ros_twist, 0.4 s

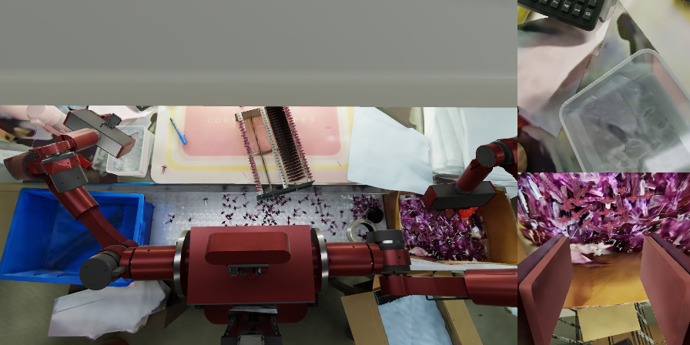R 163 -620 187, -37 -15 -92, 4 -99 15, 36. L 448 413 279, 58 -2 -81, -50 -80 -34, 92. Base. Camera 65 -20 1036, 28 0 -96, -2 -100 0

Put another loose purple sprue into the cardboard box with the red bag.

right_twist: {linear: {x: 0.014, y: 0.009, z: 0.015}, angular: {x: -0.02, y: -0.01, z: 0.01}}
right_gripper: {position: 0.036}
left_twist: {linear: {x: 0.000, y: 0.000, z: 0.000}, angular: {x: 0.00, y: 0.00, z: 0.00}}
left_gripper: {position: 0.092}
cmd_vel: {linear: {x: 0.000, y: 0.000}, angular: {z: 0.006}}
